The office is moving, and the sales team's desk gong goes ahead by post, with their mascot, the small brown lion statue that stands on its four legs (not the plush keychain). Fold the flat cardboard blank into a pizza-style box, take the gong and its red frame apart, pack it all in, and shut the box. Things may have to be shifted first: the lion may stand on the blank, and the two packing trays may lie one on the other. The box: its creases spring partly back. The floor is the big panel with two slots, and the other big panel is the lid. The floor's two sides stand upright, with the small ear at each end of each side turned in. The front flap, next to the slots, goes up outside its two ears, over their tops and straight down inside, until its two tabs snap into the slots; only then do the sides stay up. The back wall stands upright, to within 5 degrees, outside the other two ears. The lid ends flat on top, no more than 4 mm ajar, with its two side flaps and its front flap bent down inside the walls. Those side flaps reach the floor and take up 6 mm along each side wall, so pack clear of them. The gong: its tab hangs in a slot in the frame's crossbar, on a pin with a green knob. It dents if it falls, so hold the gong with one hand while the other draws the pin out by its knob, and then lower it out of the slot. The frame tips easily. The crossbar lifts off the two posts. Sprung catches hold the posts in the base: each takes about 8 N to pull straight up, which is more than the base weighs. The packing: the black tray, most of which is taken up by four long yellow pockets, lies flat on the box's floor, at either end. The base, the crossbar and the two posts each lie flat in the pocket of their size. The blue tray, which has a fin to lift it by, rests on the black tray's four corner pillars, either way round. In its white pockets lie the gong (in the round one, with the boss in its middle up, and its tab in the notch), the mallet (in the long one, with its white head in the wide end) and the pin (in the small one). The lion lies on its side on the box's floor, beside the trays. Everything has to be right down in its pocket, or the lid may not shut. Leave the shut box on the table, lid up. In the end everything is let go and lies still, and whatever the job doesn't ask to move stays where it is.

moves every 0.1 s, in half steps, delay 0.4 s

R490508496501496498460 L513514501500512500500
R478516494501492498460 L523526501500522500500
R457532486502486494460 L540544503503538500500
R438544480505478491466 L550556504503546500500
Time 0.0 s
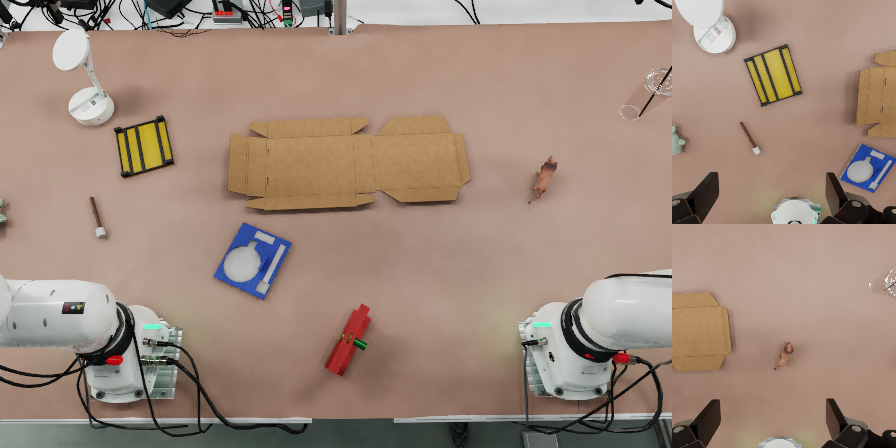C570 R642634399499600493600501500089e637589290 L365638396498599487600502499089e372588288

R446536477505480491481 L541546499503538500500
R447538467508478491491 L535540493504536501500
R448538462509478489500 L529532491504536501500
R444542461511474488500 L529530491506538502500
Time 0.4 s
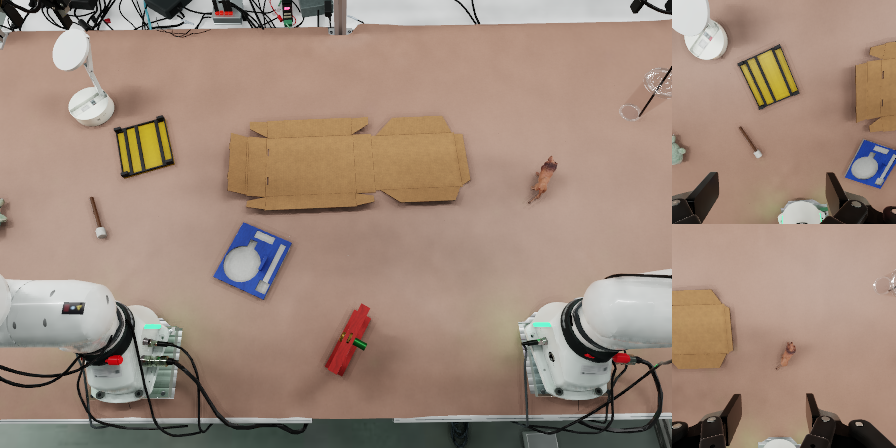C570 R638637400500600493600500503054e636589289 L368642397498599487599501488089e372588288

R459532464509480489500 L521520489506528502500
R454536465509478489500 L522522487505530504500
R452538466511478491500 L522524490505532504500
R445544465512474489500 L525530490505536504500
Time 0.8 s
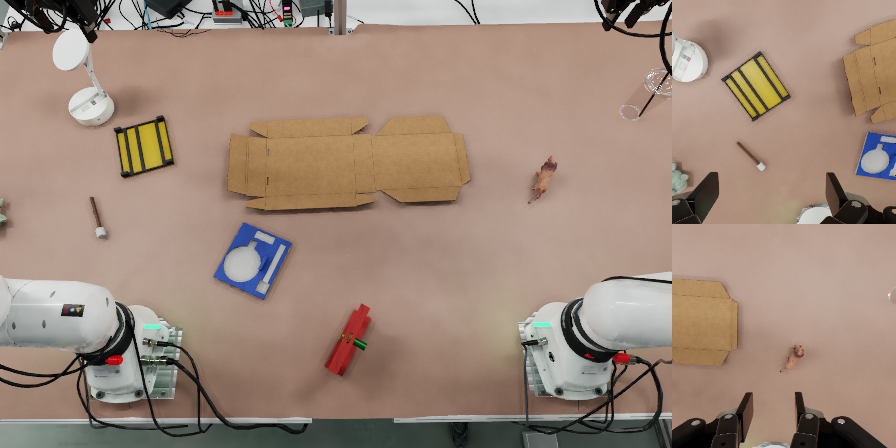C570 R628644398503600494599498513039e634589285 L374649399497599487596499471089e373588288

R458534469509478489500 L519524490505528504500
R455536466509478489500 L519526490505530504500
R453536469511476491500 L521526492506532502500
R444542470514474491500 L524528491506536502500
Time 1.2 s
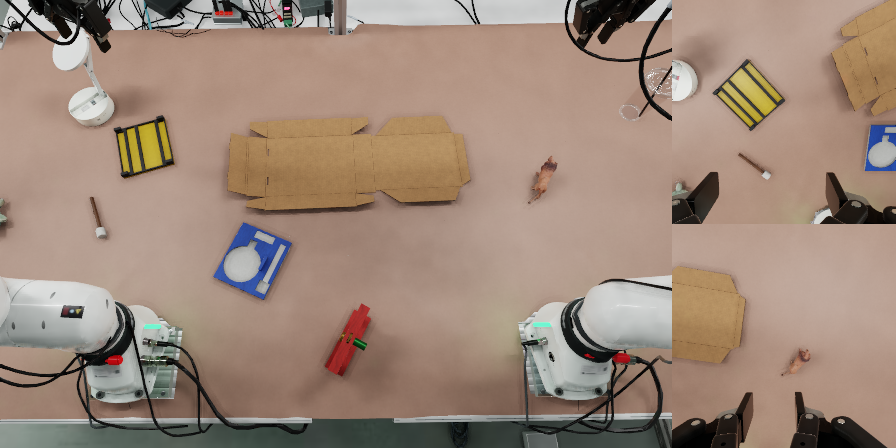C570 R619651394507600497597494523039e633588280 L379654399496599489590499457089e373587287

R457532473511478491500 L519522490505530504500
R457534470511478491500 L521522489505530504500
R454534470512476492500 L521524492506532502500
R446540471514474491500 L525528493506536502500
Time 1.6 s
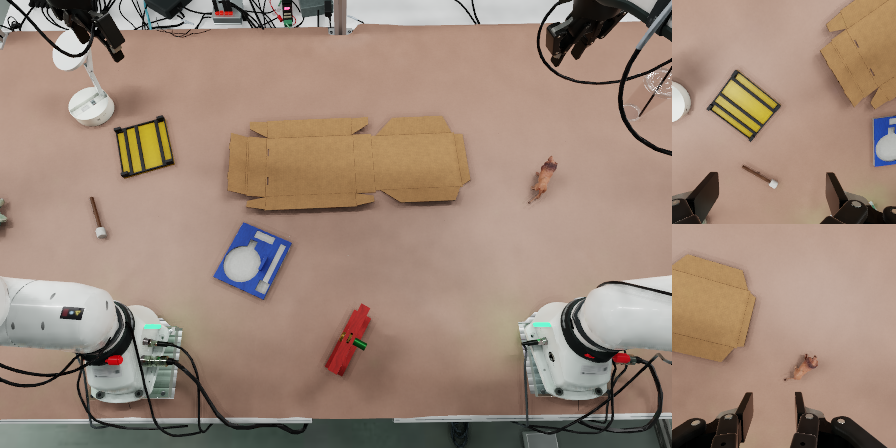C570 R609657391510599500594490533039e632588276 L384659399495599490583499445089e374587286

R459530474512478492500 L518522492506530502500
R456532472512478492500 L519524490505530504500
R454534473514478493500 L521524492505532504500
R444538473515476492500 L525528493506536502500
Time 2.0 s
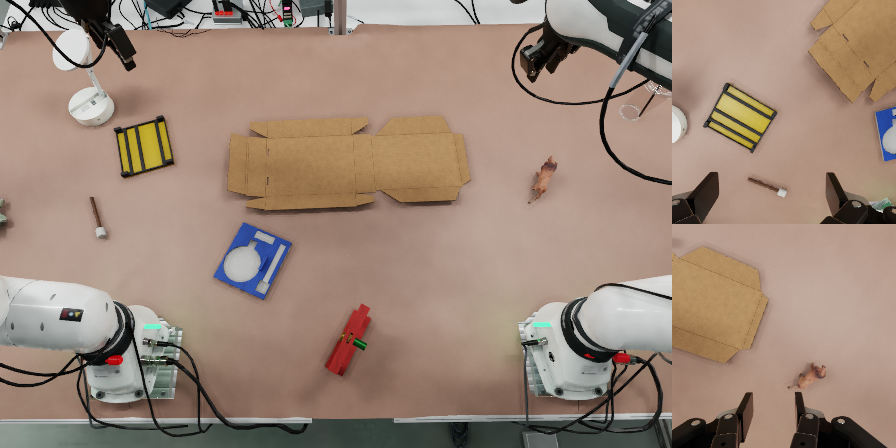C570 R600664388513599504590487542039e632588273 L388664399494599491575498433089e375587286

R457528476512480492500 L519520493506530502500
R456530475512480492500 L521524494506530502500
R452532476514480493500 L521524494505532504500
R443538477517476493500 L525530495505536504500
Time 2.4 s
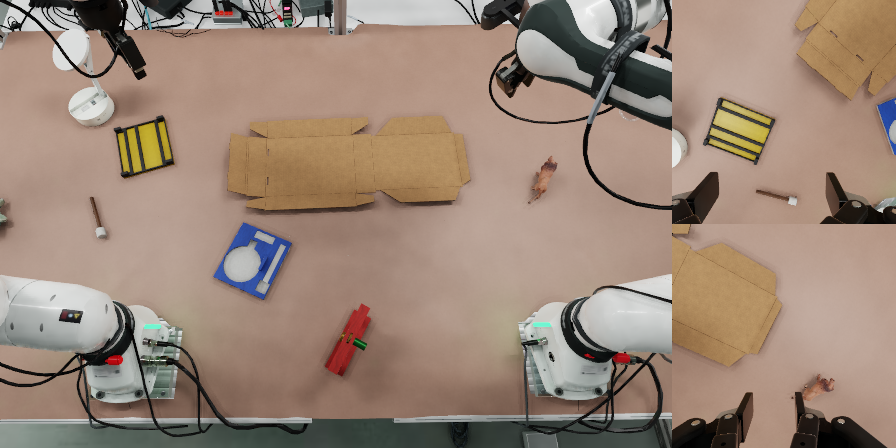C570 R592670385514599508585484550039e631588272 L392668399494600492566498425089e375587286

R456530477515482495500 L520522496505530504500
R453532478512482495500 L523526498503530503500
R449534479514482496500 L523528501503532503500
R441540480515478495500 L527534502504536501500
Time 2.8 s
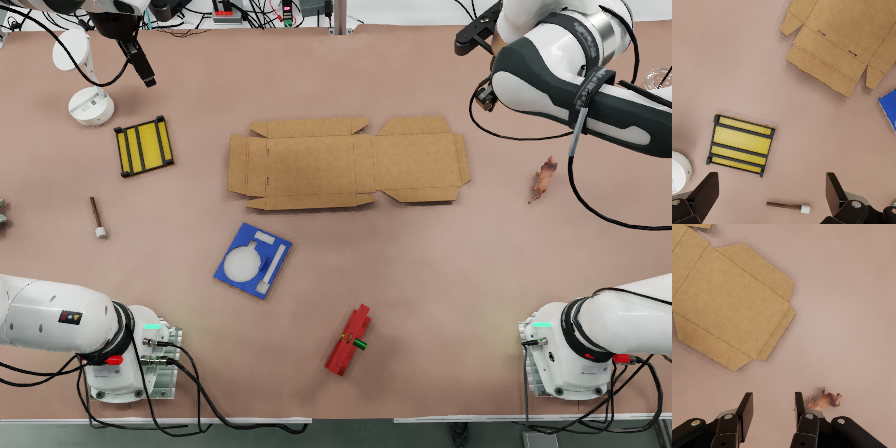C570 R582677382516598514577479560039e630588271 L397673399494600495552499415089e376587286

R451532483514484496500 L521528503503530503500
R445538484512482495500 L523532504503530503500
R440542487513482498500 L526534507503532503500
R430550486513478498500 L530538508504536501500
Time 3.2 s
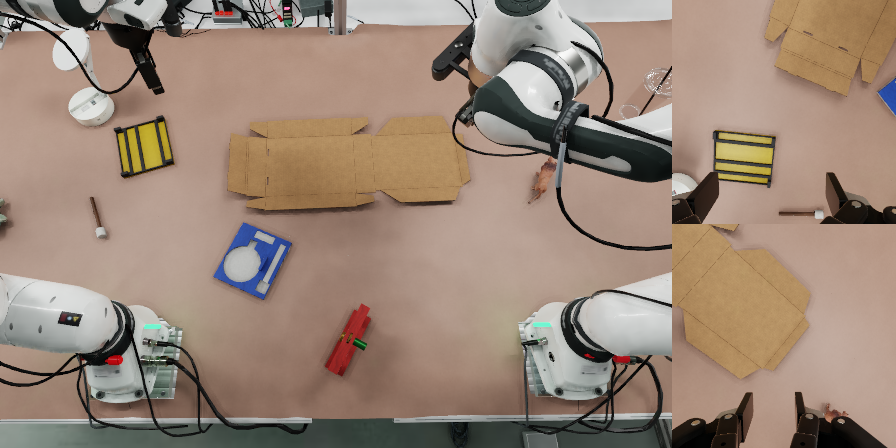C570 R574684378515597520570475567039e629588270 L401678399493600496539499408089e376587286

R443544490510484498500 L523530507503530503500
R438546489510482498500 L524532505502530501500
R433548489510482498500 L527532505502532501500
R424552487511478499500 L532536506502536501500
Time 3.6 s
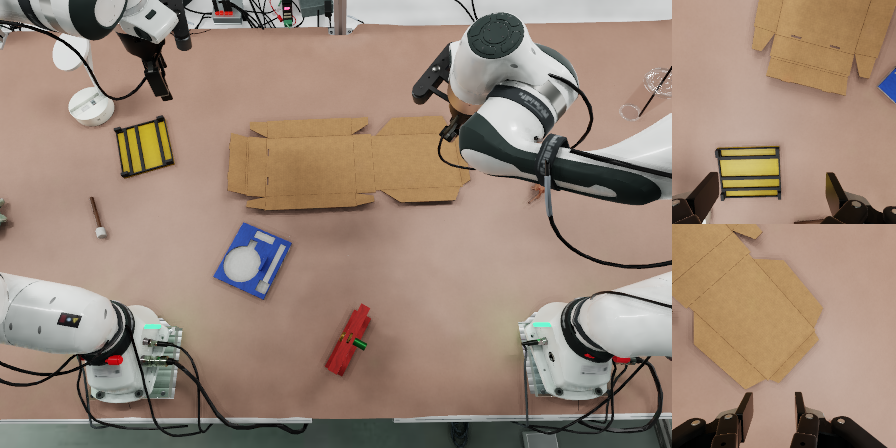C570 R565689375515595527562470572039e628588270 L405682399494600498525499403089e377588287

R437544487508484499500 L526530507502530501500
R435546486510482501500 L527532505502530501500
R431548488510480501500 L529532507503532500500
R422552485511478502500 L533536508503536500500
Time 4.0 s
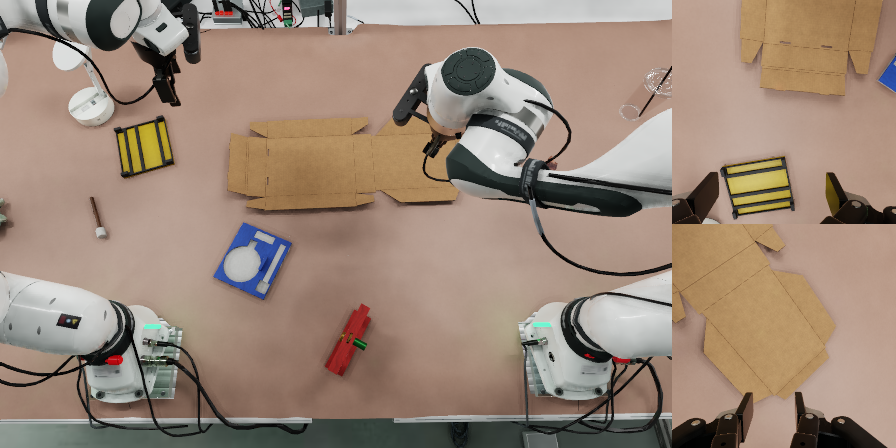C570 R557696372513594532554466577039e626588273 L409687399494600499511499401089e378588289

R438544486509484502500 L527530505503530500500
R434548485509482502500 L529532504502530501500
R429548483509480502500 L530534505502532501500
R419552483511478502500 L534536506502536501500
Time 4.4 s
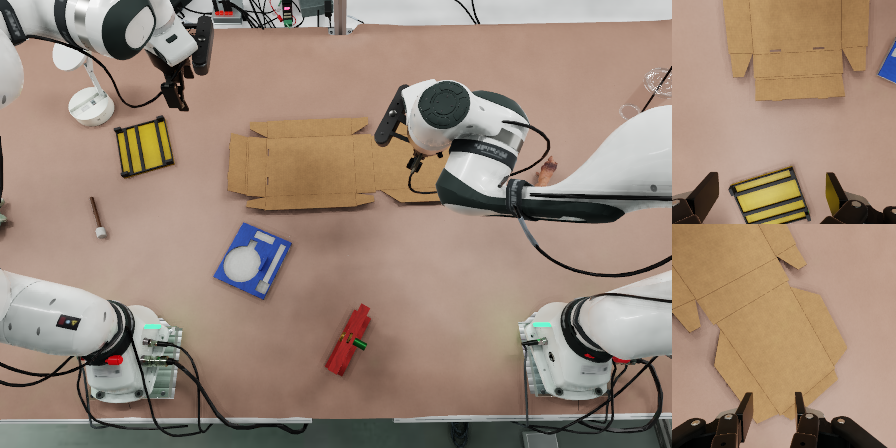C570 R547702369510592538545462581039e623589277 L413692400494600500496499400089e379589291

R431542485506484502500 L527530505503528500500
R425544485506482502500 L527532505503530500500
R419544490507480504500 L529534507502532501500
R407548491509478505500 L533536505502536501500
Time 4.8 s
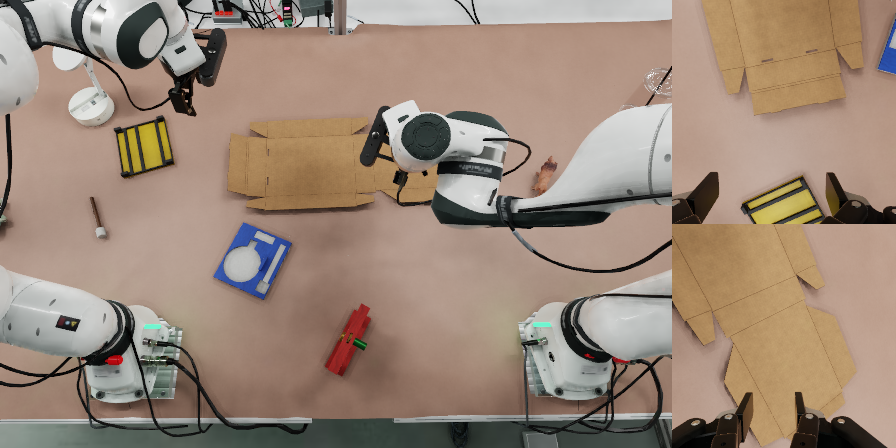C570 R539709367506590543536458583039e620590283 L418697400495600500482499402089e380589293

R421542490506484505500 L527530505502528501500
R418546487506482505500 L529532507502530501500
R414548489508480507500 L530534508502532501500
R406552486509478505500 L533536508503538500500
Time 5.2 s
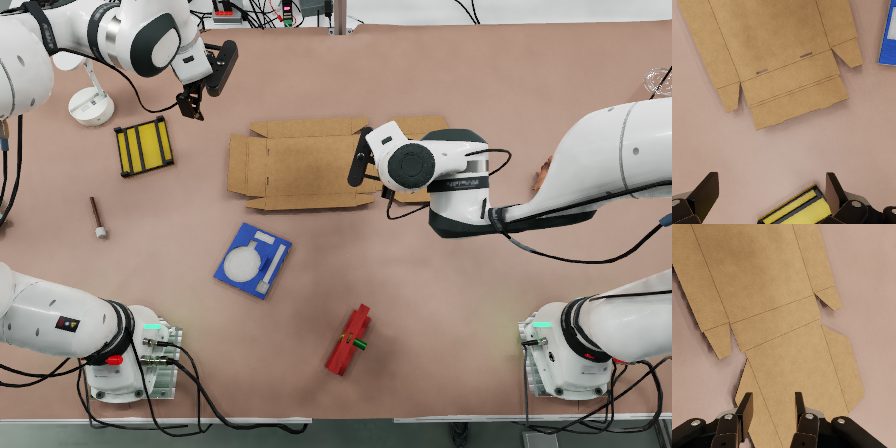C570 R531715363502588547527454585039e617592289 L422702400496600501468500405089e381590296

R421542490506484505500 L527528508503530500500
R419546490506482505500 L527530508502530501500
R417546494508482507500 L530532508502532501500
R410552490510478506500 L535536509502536501500
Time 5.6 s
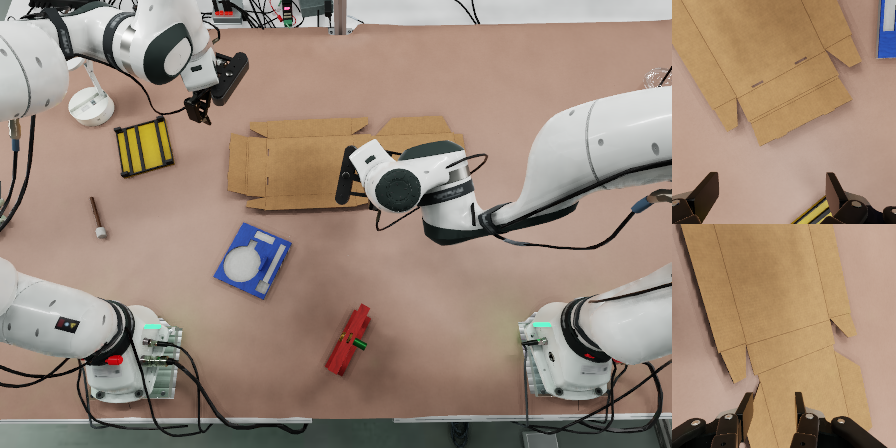C570 R521722360496586551519451585039e612595297 L427707400497600501454500411089e382591299

R424544492506484505500 L530528511502530501500
R421548490506482505500 L532532512502532501500
R416548493508480507500 L538536514502536501500
R416546493509480508500 L539536516502538501500
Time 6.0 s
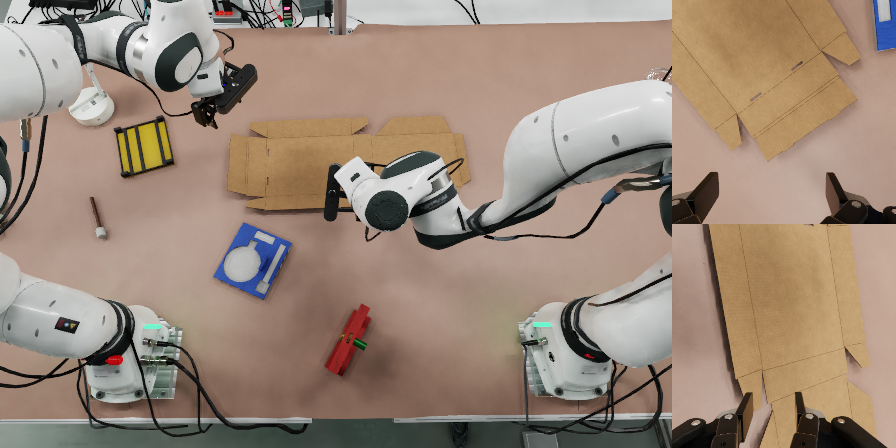C570 R512729357490584553510448585039e607599303 L431712400498600501442500419089e384593302

R420546491508482507500 L549546517502544501500
R423544491506484508500 L555554516502550501500
R442528497505490507500 L561562519502556501500
R459516504503494505500 L564566518500558500500
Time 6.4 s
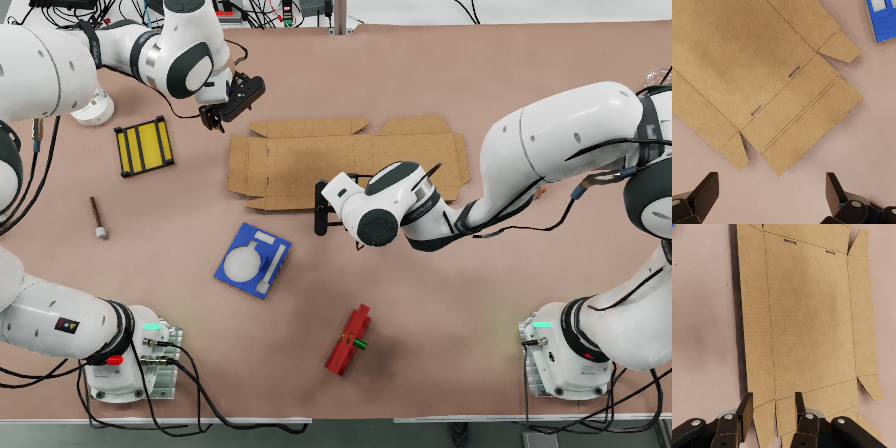C570 R502735354483582554502446584039e601605308 L435717400498600501430500429089e386595306

R472504508 L565566520500560500500
R479496511505500504500 L567566521500560500500
R482494511 L567566521500560500500
R482496508 L565564520500558500500
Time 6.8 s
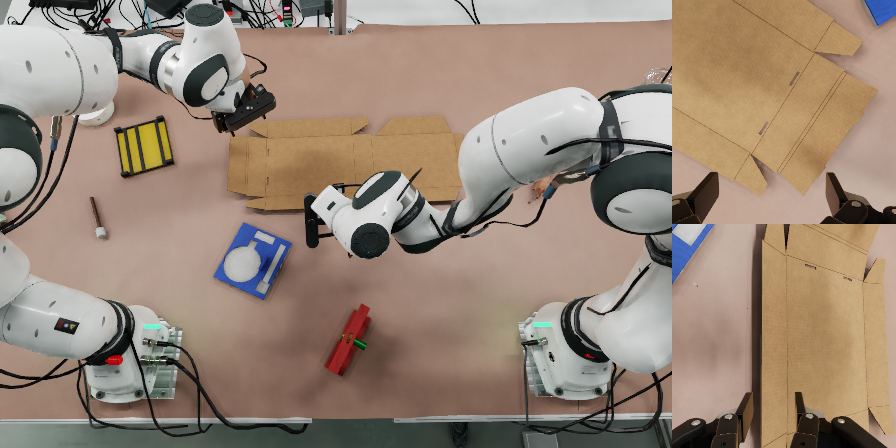C570 R495742352477581554496444583039e596610312 L442725400499600501415500447089e388598312

R486498507 L549546519500542500500
R490500502 L545540518500538500500
R496502502 L540532519503534500500
L538528517503534500500
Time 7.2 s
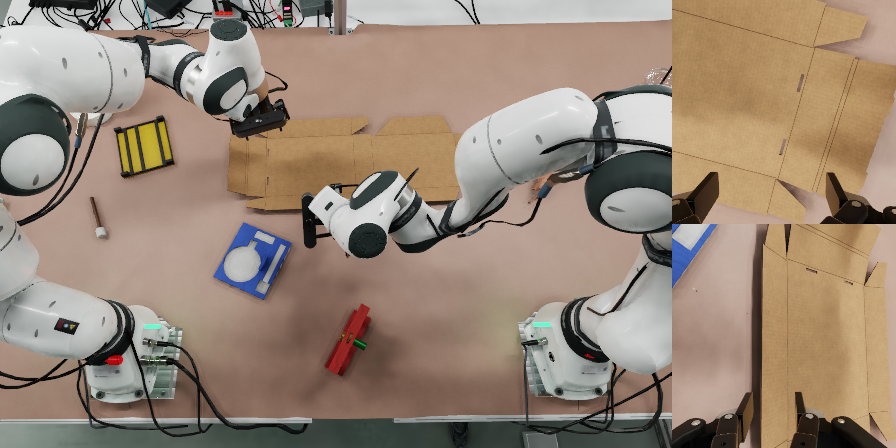C570 R493742352477581554496444582039e595611312 L451735400500600500403500474089e391604319

L535526515503530500500
L531522514502526501500
L525520514502522501500
L522516514502518501500
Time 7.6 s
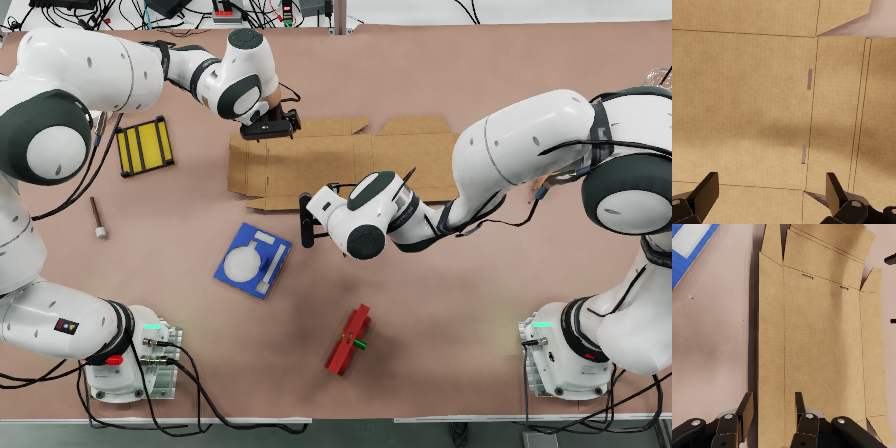C570 R491741353476580555497443582039e594611312 L457742401500600499400500492089e394609325

L521516513502518501500
L521514510502518501500
L521514510502518501500
L516510509502514501500
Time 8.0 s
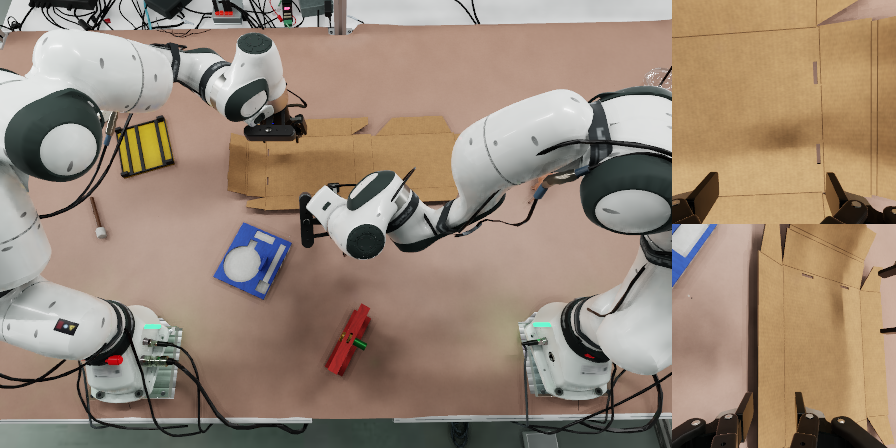C570 R491742353476580555497443582039e594612312 L460746402500600499400500504089e395612328

L513506509502510501500
L508502509502506501500
L506500508
L506498508
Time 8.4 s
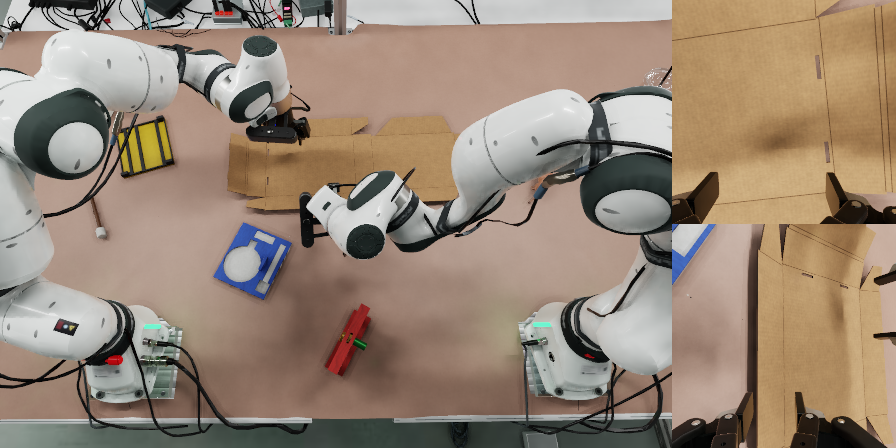C570 R492742353476580555497443582039e594612312 L462748402500600499401500510089e396614329

L505498507
L505498507
L503500503
hold
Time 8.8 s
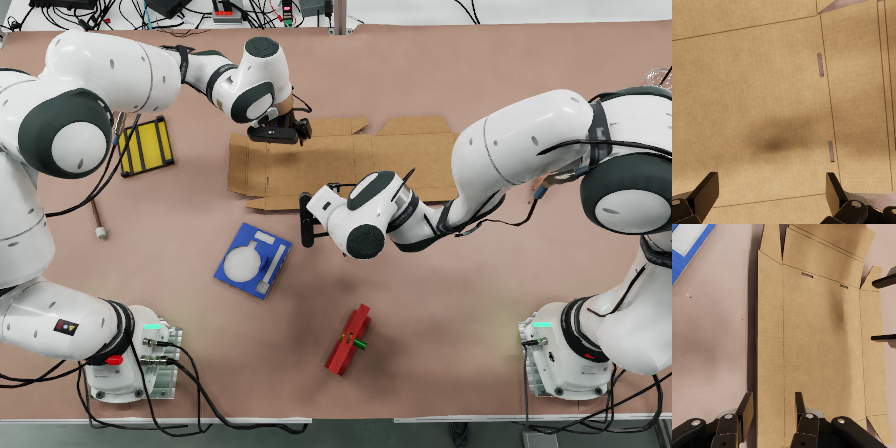C570 R492742353476580555497443582039e594612312 L463749402500600499401501512089e397615330

hold
hold
hold
hold
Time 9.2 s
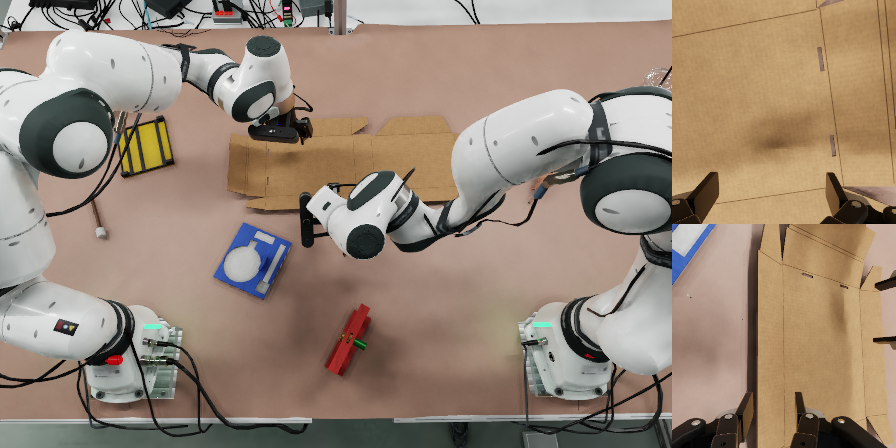C570 R492742353476580555497442582039e594612312 L464748403500600500401500514089e397616330

hold
R502514504 L499512502
R502528507 L499526502
R501542511 L500540503
R501556511 L500550506
R499550510 L503554508
R495538509 L504552511
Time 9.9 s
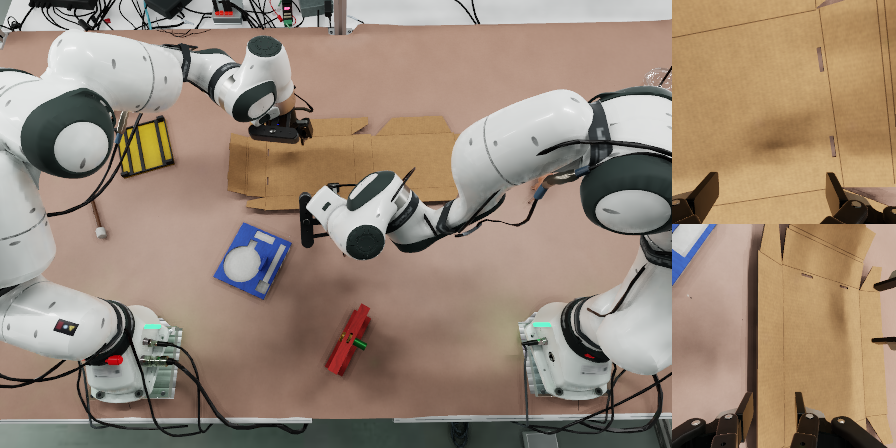C570 R492742353476579556497442582039e593612312 L464749403500600499401500514089e397616331

R492524506 L502538513
R490514505 L501526514
R492508503 L501516511
R494506500 L501512511
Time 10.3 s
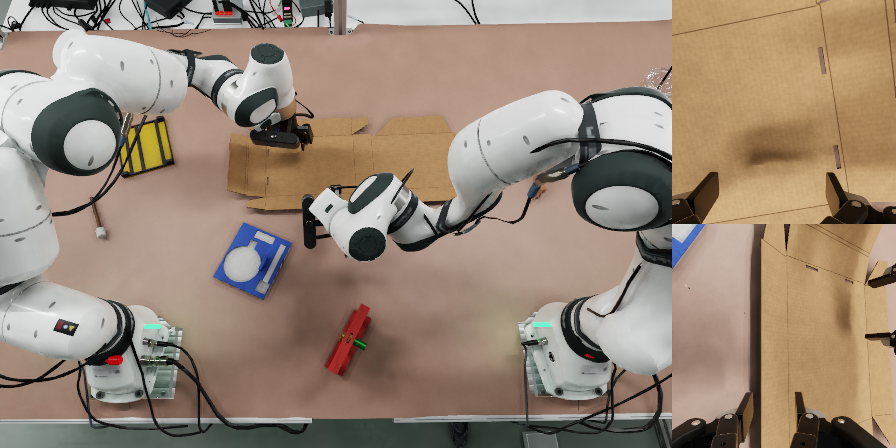C570 R493746354476579556497442581039e592614314 L463755402499600498401499515089e398619333

R497504497 L499512510
R498502496 L499514510
L499516510
L501518508
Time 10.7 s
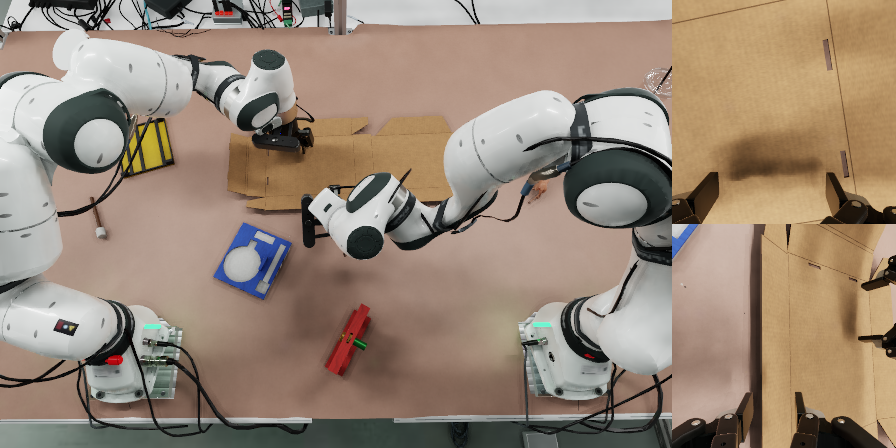C570 R492748355476580556498442582039e591616315 L464759402500600497401500515089e398622335

L501518508506496500500
L501518508506496500500
L501516508506496500500
L501516508506496500500
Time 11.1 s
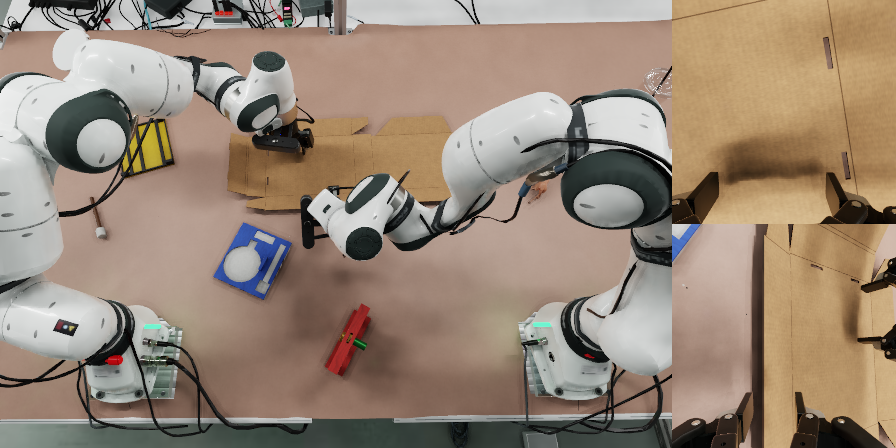C570 R492749355476580556497442582039e591616315 L464761402499600497401500515089e399623335

L499516510504496498500
L499514510503494500500
L499514510503494500500
L498514509503494500500
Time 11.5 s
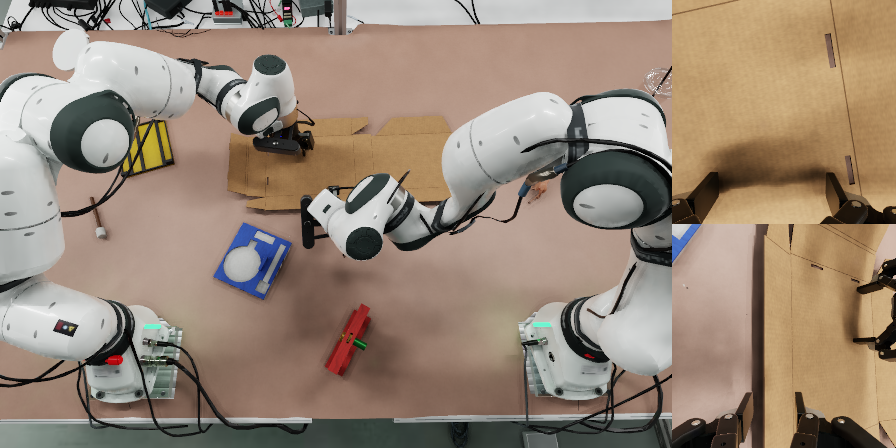C570 R492749355476580555497442582039e591616315 L464763402499600498401500516089e399624336

L499514507503494500500
L498514506503494500500
L498514506
L497512503
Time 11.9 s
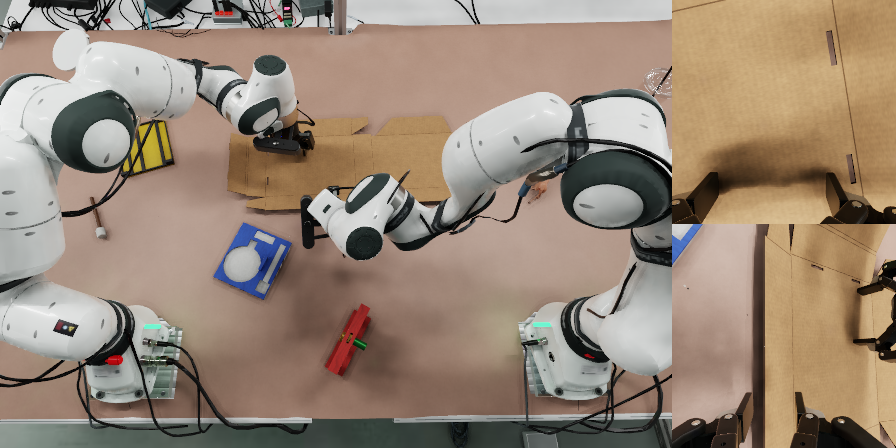C570 R491749354476580555497443582039e591616315 L464763403500600498401500516090e399624336

L497512503
L497512500
L497512500
L497512500
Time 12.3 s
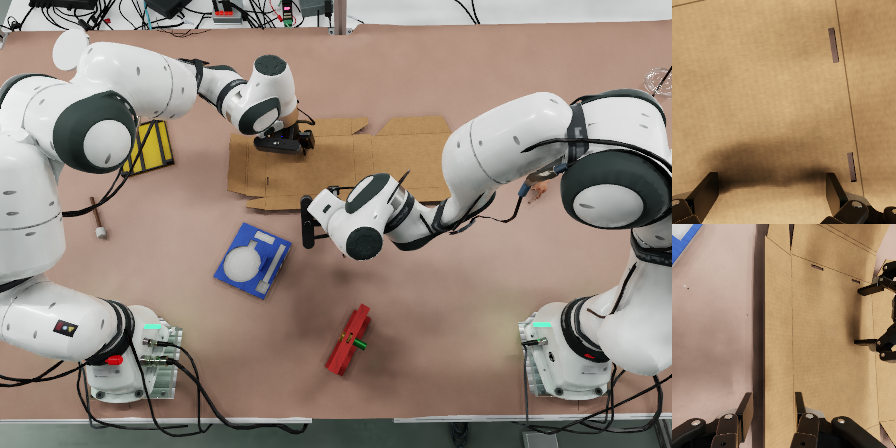C570 R491749354476580555497443582039e591616315 L464763403500600499401500515090e399624336

L497512500
L496512499
R500510503 L496512499
R500522503 L496512499
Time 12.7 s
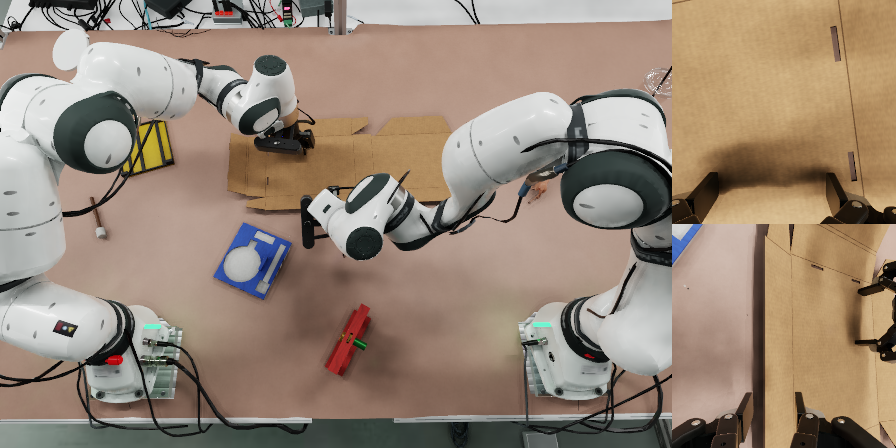C570 R491749354476580555497443582039e591616315 L464763404500600499401500514090e400624336

R499532504 L496512499
R497544503 L496512499
R496542499 L496512499
R493536496 L496512499
R488526495 L496512499
R487518497 L496512499
